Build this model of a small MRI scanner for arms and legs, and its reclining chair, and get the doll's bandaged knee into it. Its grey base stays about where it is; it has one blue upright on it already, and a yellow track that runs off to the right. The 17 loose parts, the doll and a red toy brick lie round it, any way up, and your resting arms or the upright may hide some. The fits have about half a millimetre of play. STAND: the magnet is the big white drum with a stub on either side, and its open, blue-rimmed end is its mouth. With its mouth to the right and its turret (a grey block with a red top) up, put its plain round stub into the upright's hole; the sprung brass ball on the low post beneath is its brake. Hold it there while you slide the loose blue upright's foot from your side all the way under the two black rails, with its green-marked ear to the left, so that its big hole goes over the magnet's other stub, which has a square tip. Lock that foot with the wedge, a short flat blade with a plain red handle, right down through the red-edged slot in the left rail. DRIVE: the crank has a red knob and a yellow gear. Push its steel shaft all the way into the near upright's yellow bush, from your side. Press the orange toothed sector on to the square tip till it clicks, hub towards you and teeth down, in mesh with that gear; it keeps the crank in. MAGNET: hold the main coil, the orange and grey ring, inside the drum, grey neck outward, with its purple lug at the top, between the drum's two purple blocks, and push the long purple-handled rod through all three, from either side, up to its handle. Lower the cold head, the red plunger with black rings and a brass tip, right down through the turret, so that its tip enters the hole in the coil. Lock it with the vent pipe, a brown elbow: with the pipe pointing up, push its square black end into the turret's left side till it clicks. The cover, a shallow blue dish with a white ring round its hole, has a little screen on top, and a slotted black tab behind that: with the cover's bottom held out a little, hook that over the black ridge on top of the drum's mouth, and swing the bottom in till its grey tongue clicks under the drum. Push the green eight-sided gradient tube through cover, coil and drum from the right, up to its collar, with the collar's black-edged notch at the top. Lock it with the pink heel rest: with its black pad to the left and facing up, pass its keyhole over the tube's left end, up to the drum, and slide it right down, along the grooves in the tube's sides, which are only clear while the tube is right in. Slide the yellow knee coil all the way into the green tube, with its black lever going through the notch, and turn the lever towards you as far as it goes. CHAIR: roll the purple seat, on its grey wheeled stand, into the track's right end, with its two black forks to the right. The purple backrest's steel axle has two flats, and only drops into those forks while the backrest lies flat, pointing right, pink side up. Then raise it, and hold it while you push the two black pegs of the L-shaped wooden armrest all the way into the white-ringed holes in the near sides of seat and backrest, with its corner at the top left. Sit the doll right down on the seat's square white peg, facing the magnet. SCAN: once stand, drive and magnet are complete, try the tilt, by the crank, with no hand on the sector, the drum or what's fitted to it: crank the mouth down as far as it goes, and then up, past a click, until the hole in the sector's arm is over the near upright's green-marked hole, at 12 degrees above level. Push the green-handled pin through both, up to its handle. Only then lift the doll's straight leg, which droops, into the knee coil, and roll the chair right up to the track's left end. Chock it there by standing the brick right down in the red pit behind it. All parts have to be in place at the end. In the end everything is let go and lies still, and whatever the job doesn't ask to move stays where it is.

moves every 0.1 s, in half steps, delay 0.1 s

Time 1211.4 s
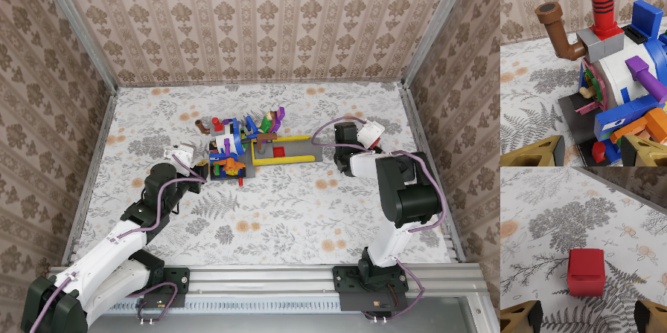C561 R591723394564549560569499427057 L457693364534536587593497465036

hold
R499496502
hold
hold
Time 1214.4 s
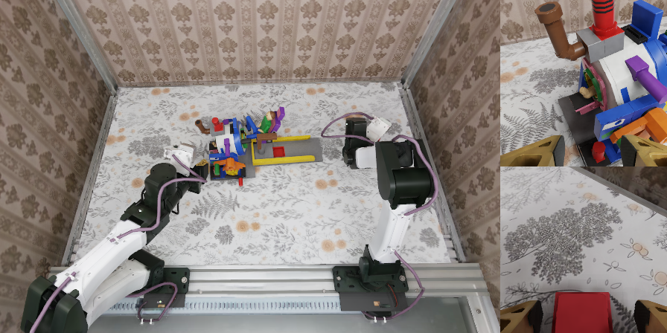C561 R601730403564549559568498427057 L457693364534536587593497465036

hold
hold
R502504496
R502504496
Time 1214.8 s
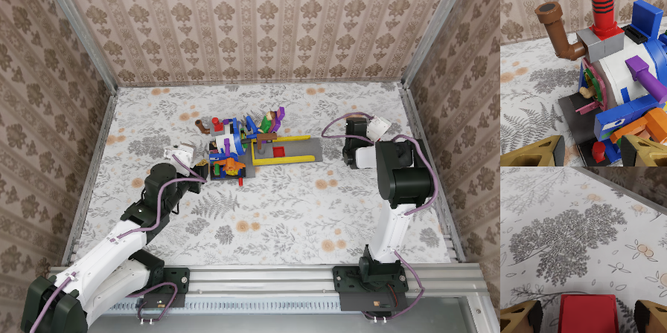C561 R601730403564549559568499427057 L457693364534536587593497465036

R500504496
R500502496
R500502496
R500502496
R500502496
R495502496
R494500495
R494500495
R494500495
R496500494498500499460
R496500494498500499460
R498500495498500499464
R498500495498500499470
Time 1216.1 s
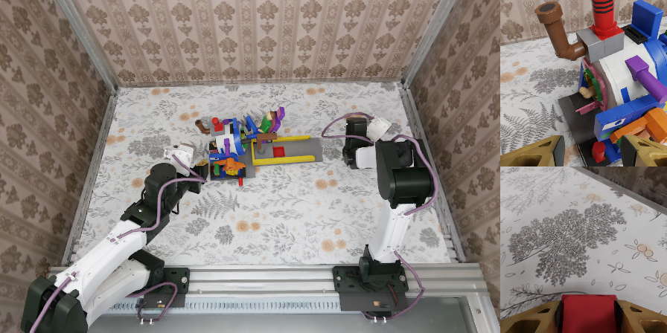C561 R601730403564549559568499427031 L457693364534536587593497465036

R498500495498500499470
R498500495498500499470
R498500495
R498500495
R498500495
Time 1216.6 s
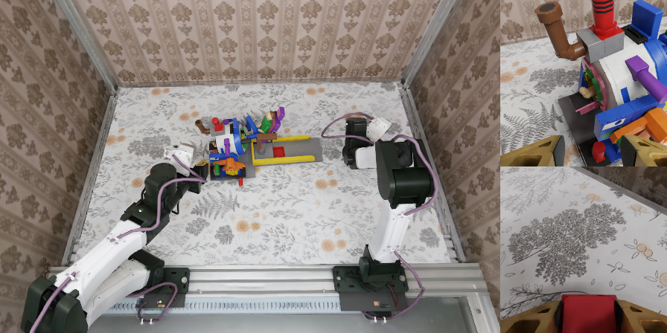C561 R601730403564549559568499427031 L457693364534536587593497465036

R500500496
hold
hold
hold
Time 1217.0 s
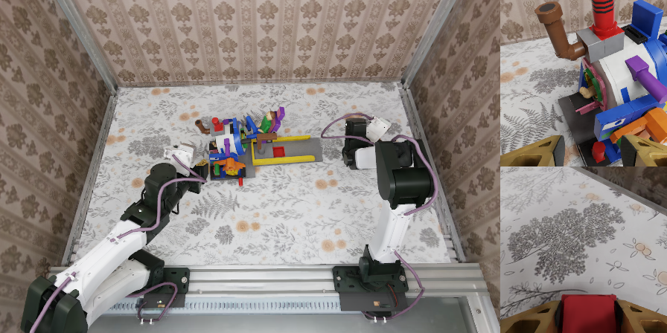C561 R600730403564549559568499427031 L457693364534536587593497465036

R501476498 L513476500503498499500
R500450500 L525454499
R491446500500492500490 L539428501505494498500
R484446510506486501490 L543406507509490495500
R476456517506480501490 L536410508510486494500
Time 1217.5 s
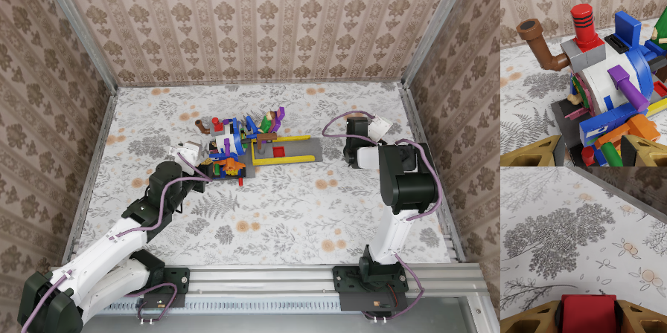C561 R600726400564551558568496427031 L462687363536535586593498462036

R470470517504474500490 L538426509509480495500
R464474516504470500490 L547436509509478495500
R463470518508468502490 L553438510511476496500
R459460525513466502490 L557452511514472493500
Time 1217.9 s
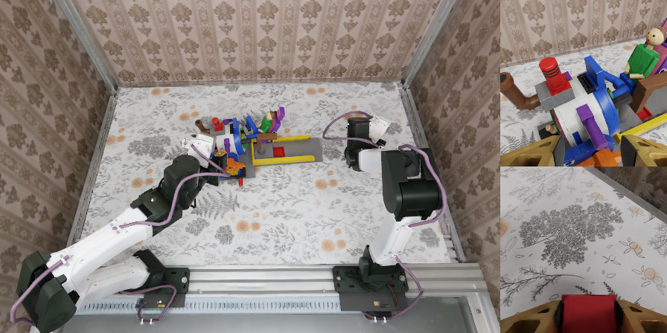C561 R597725399558553561575493435031 L473678363534532588593498464036

R459452531515464501490 L560464513517470492500
R455450534517462501490 L565474513519470489500
R452450535519460502490 L566478516520470485500
R451450534519460502490 L563478517525470481500
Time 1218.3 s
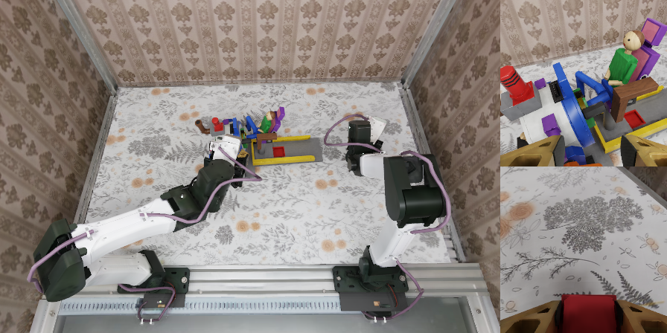C561 R593725398549555568584492446031 L485680363527530592596504471036

R449450533519458502490 L566482516526472479500
R460450534519468502490 L542474513521476479500
R461450535519468502490 L541480513519478478500
R460450534519466502490 L543488512520480476500
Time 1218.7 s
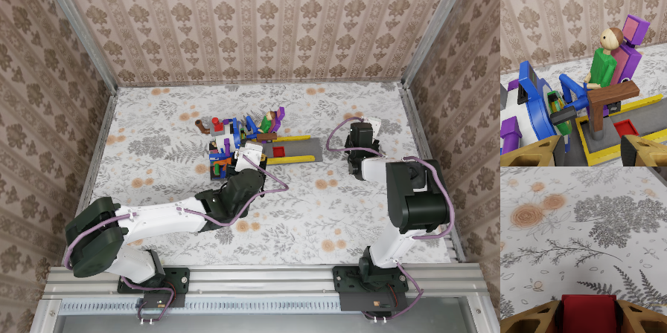C561 R588724398537556574591492460031 L496684365519524595598506479036

R457450530519462502490 L558510508518480480500
R466450530521470501490 L544506505514486485500
R466448530521470501490 L538508505515486483500
R461448530521468501490 L537510506516484481500
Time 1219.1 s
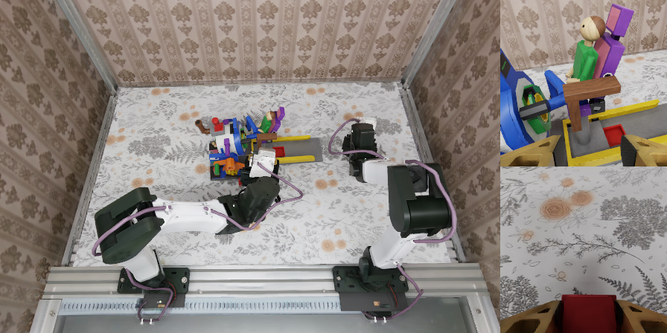C561 R583723398527557577596492472031 L503691365514519597599504485036

R457446530521462503490 L548532505517484484500
R465446532521470503490 L537524502511488490500
R463446531521468503490 L532524502511490490500
R462448529521466503490 L531522504513488486500
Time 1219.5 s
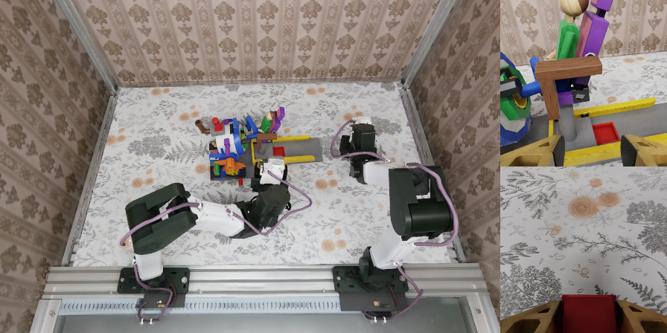C561 R579722398516558580599493485031 L509699366511514598599503489036

R457448526521462503490 L543544503512488488500
R468450525521470503490 L531538499508492493500
R468450525519468502490 L528538498509492491500
R464450525519466502490 L527536499510490489500
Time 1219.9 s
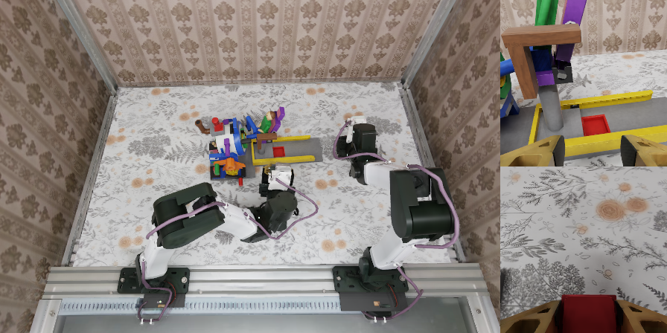C561 R573722398504558581600494500031 L514708366508510599600501492036

R462452524519464502490 L533550500510490489500
R452452522517456501490 L530566497507492494500
R446452521517450501490 L529564496507492494500
R442450519517446501490 L521536497508492493500
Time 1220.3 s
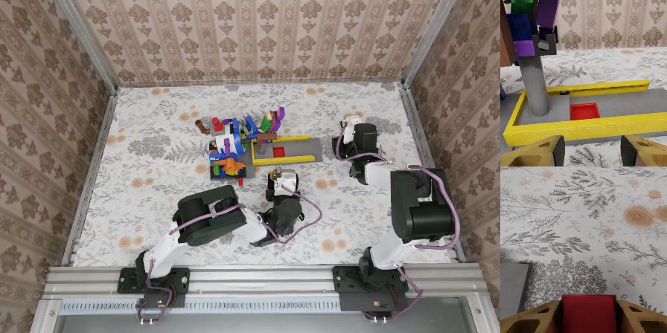C561 R568722397490559580598494517031 L519719367505507600600500495036

R441446523517446501490 L512514497505494494500
R441444525519446502490 L504496495505496494500
R442440530520446505490 L504492497504496495500
R441446527518446504490 L504494497
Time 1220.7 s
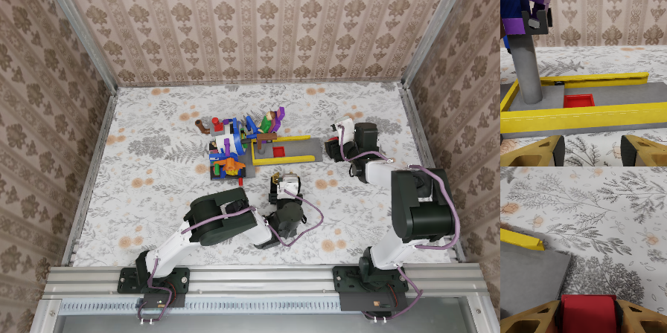C561 R561721396474559576593495536031 L520721367504506600600498496036

R442454524516450503490 L504498495
R454464522514460504490 L504504495
R457474520512462503490 L502508496
R459476521509464504490 L501508498
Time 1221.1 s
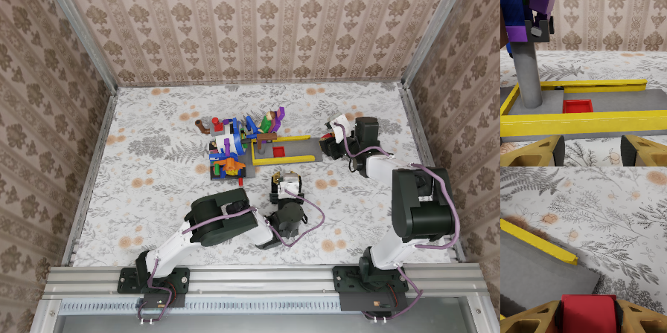C561 R555718396459557571584494553031 L520720367503504600600496498036

R461474521511466505490 L500504500
R469472523513472506490
R470474521511474505490
R470476521511474505490
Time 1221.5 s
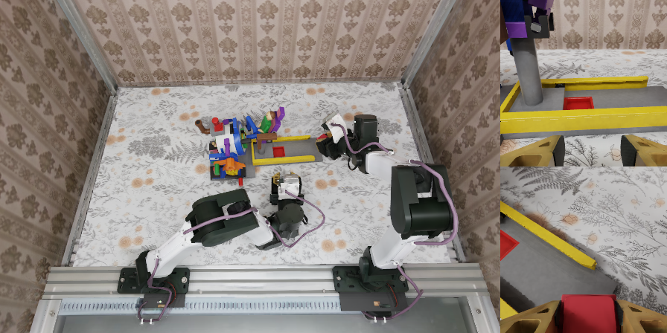C561 R551718396451558565578495562031 L520721366502504600600497498036

R466474524511472505490
R467474522511472505490
R472474522511476505490
R479476521513482506490
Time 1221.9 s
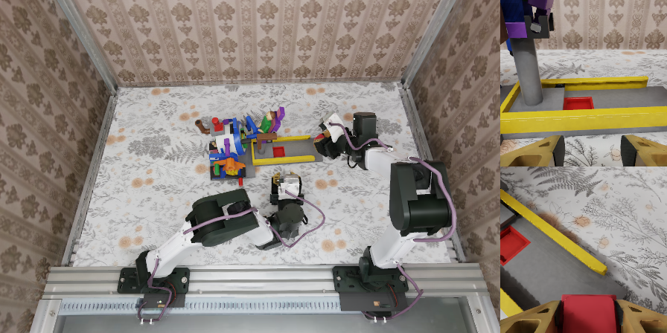C561 R549718396447559561573495568031 L520721366502504600600497498036

R481476522513486506490
R484476524512488508490
R484478524512488508490
R484478524510490507490
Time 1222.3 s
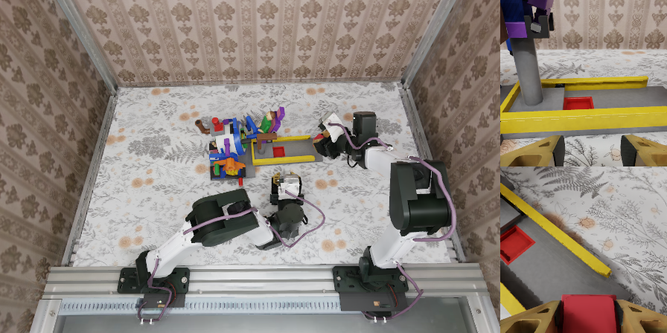C561 R548718396444558559570495571031 L520721366502504600600497498036

R488478521511492505490
R492478516512494503490
R496482514510496502490
R500490509506498501490
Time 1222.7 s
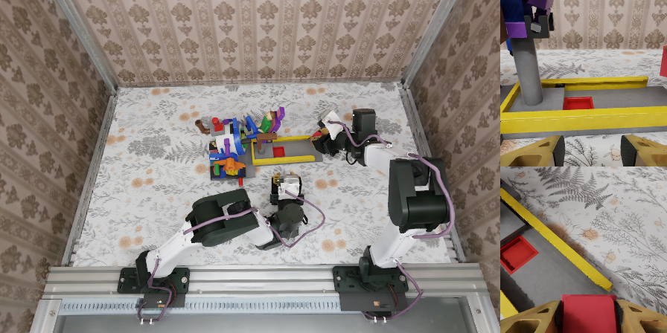C561 R546715398441555559568494573031 L520721366502504600600497498036

R501494507
hold
hold
hold
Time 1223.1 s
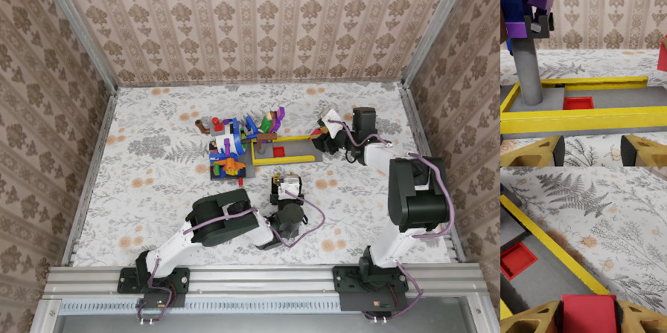C561 R546715399440554559567493574031 L520721366502504600600497498036

hold
R487502498498490499490
R475504497498478499490
R464506492496470498490
R460512481492464498490
R456518472490462498490
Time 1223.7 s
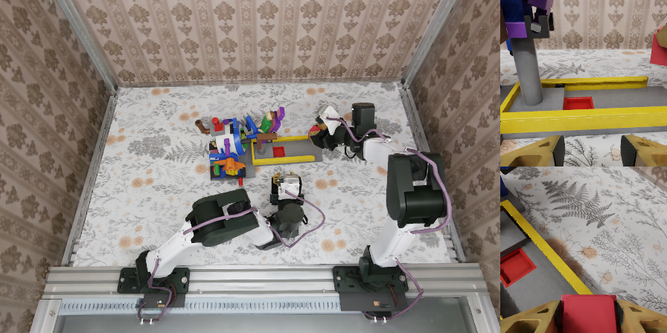C561 R543713401436552556560490579031 L520721366502504600600497498036

R453520469488460497490
R454522467487460498490
R455522465486460498490
R457524464486460498490
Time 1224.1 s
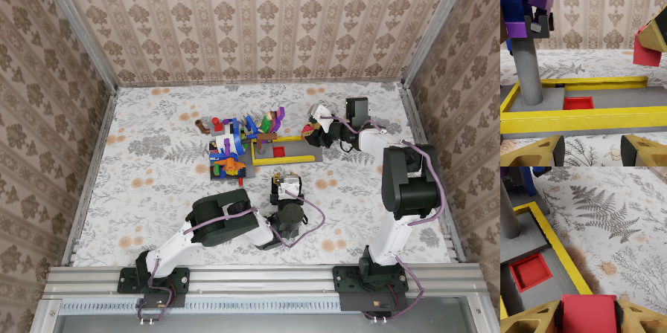C561 R537713401427553544545488589031 L520721366502504600600497498036

R458524462486460498490
R460524459485462499490
R462524458483466499490
R467524458483468499490
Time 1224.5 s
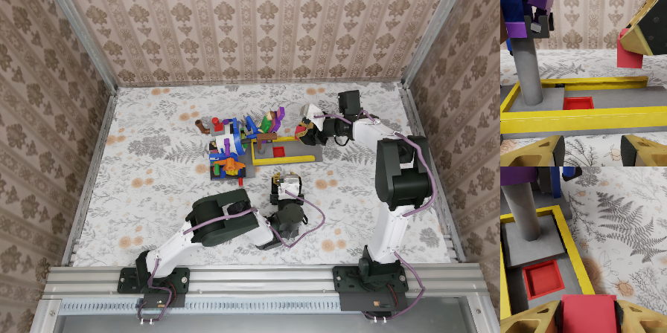C561 R531715401422554530528487595031 L520721366502504600600497498036

R469522459483470499490
R472522460483472499490
R475522459480474500490
R477520460480476500490
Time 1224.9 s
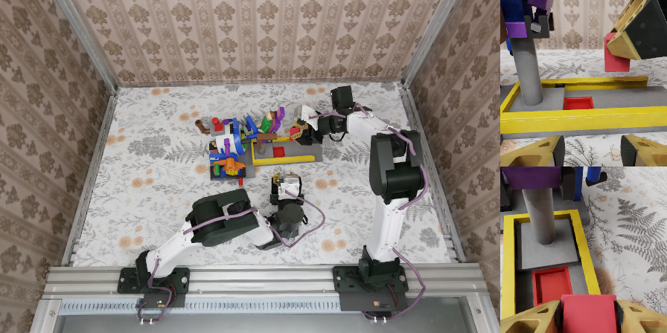C561 R527716401419556520515487598031 L520721366502504600600497498036

R478520458480478500490
R480518457480480500490
R480518457480482500490
R482518458480482500490
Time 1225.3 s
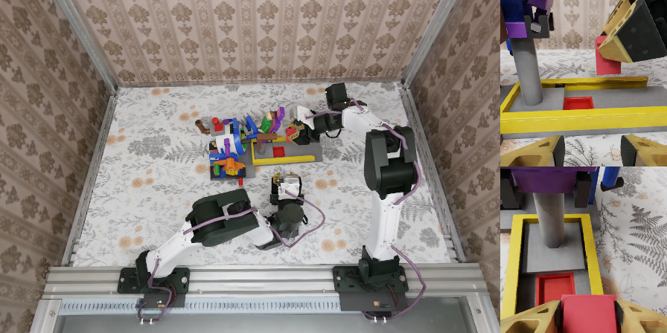C561 R524717401418556512505486599031 L520721366502504600600497498036

R483516461480484500490
R485516462480486500490
R486516460479486501490
R488516461479488501490
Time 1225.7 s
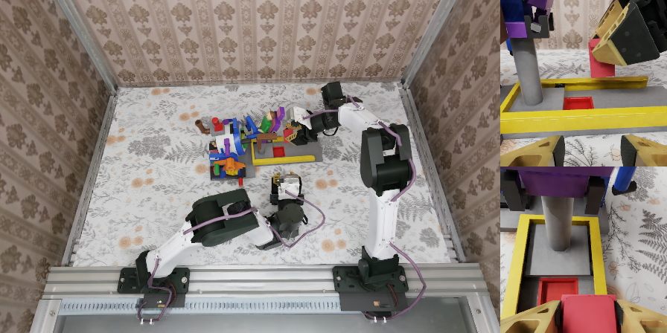C561 R522718400418557507498486599031 L520721366502504600600497498036

R487516463479488501490
R487520463479492501490
R486522465479494501490
R487526463479496501490
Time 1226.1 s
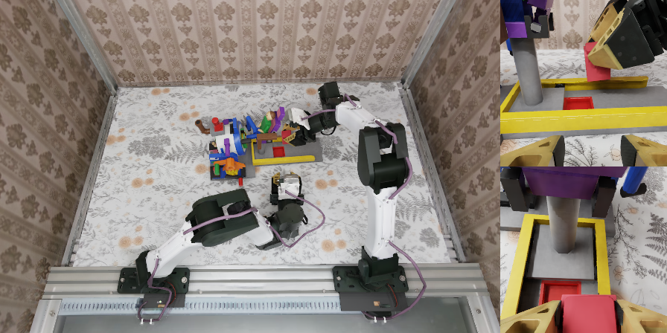C561 R520719400418557503494486599031 L520721366502504600600497498036

R488526465479496501490
R488530465482498500490
R489532468482498500490
R489532468482498500490
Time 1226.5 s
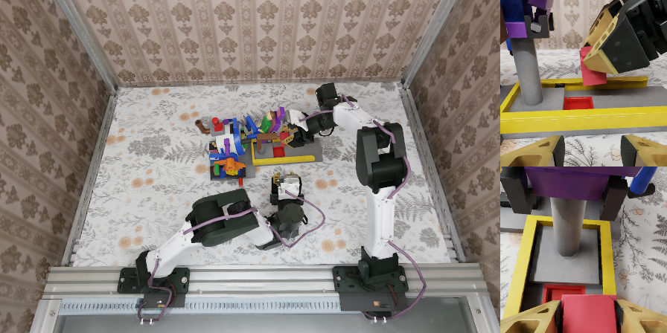C561 R519720399418557502493487599031 L520721366502504600600497498036

R494532466479500501490
R497532465478500500490
R497530463478500500490
R497526465478500500490
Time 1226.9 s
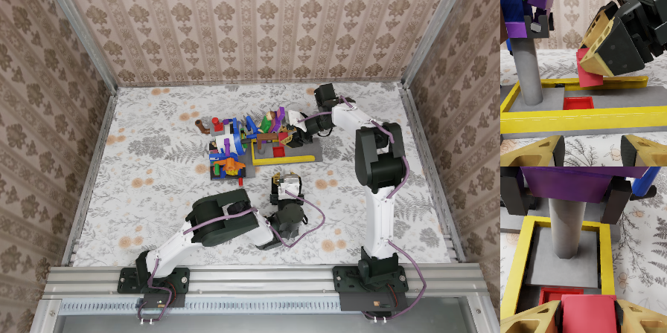C561 R518721399418557502492486599031 L520721366502504600600497498036

R497526465478500500490
R497526463476500500490
R498524468479500499490
R500514476485500499490
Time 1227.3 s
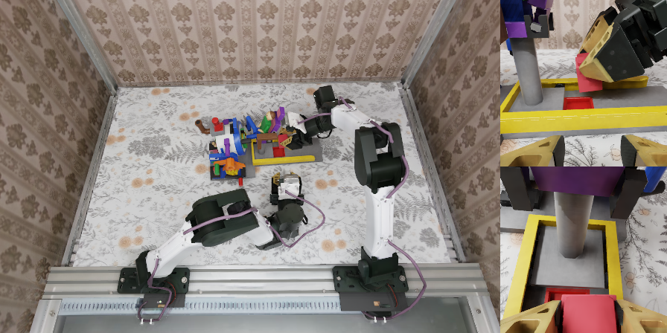C561 R518723398418557500492489599031 L520721366502504600600497498036

R501506483489500499490
R502500490494500499490
R503498495
hold
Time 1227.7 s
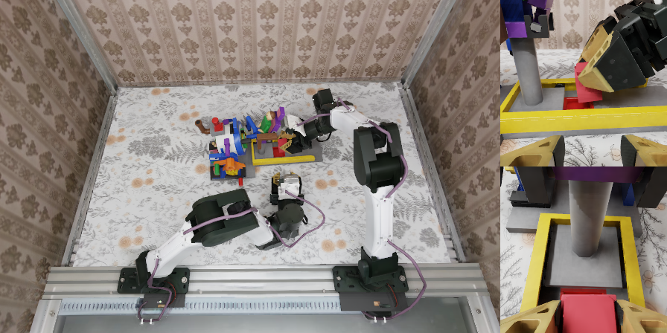C561 R518724395418557497492494600031 L520721366502504600600497498036

hold
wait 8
R503498504501502503490
R504500506499502506490
R500502504500502509490
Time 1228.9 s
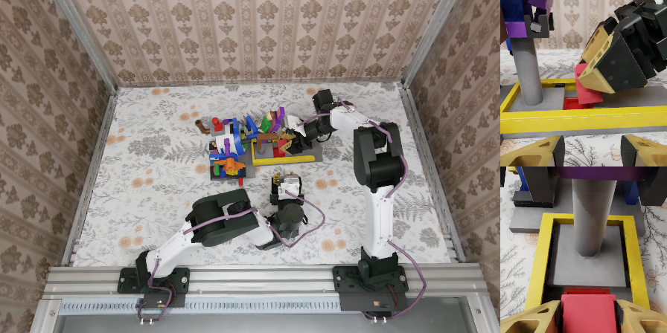C561 R518724395418557496492496600031 L520721366502504600600497498036

R498502504500502509490
R499506506499502511490
R500504509501502512490
R499504511501504512490
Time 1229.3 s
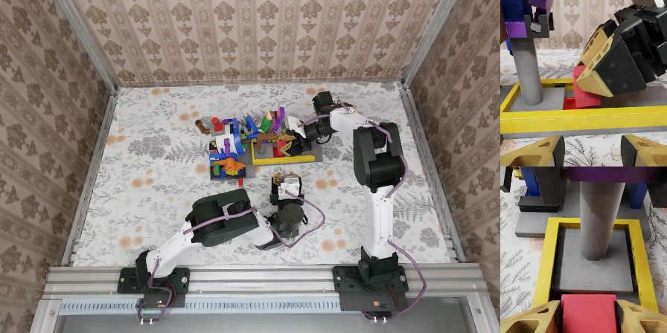C561 R517724394416554495492497600031 L520721366502504600600497498036

R500508509499504511490
R501510512500504509490
R501508512500504509490
R498510510501502507490
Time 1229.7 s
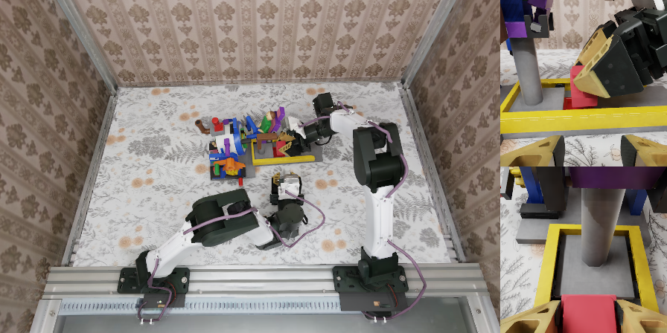C561 R516724393414550495492497600031 L520721366502504600600497498036

R494514508
R492516507
R490518506
R493518506
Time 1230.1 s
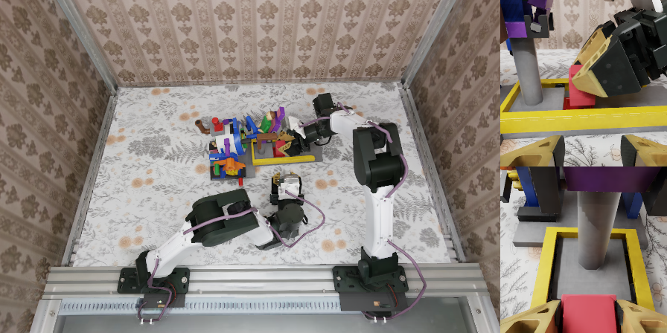C561 R516724394413549496493496600031 L520721366502504600600497498036

R495516506
R496514505
R496514505
R496514503
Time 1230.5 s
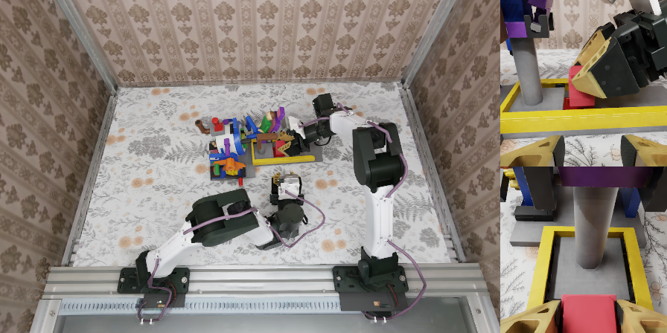C561 R516725394413549496494496600031 L520721366502504600600497498036

R496514503
R496512503
R497506501
hold
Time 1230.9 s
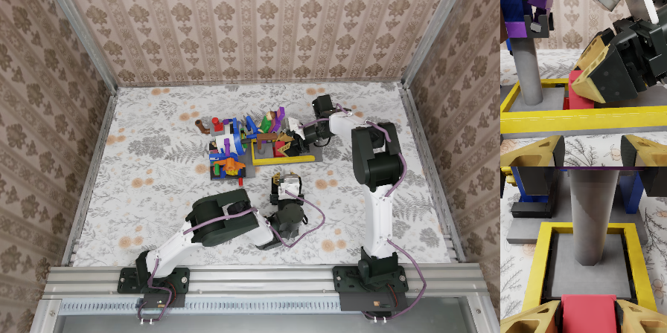C561 R516727394413548496494497600031 L520721366502504600600497498036

hold
hold
hold
hold
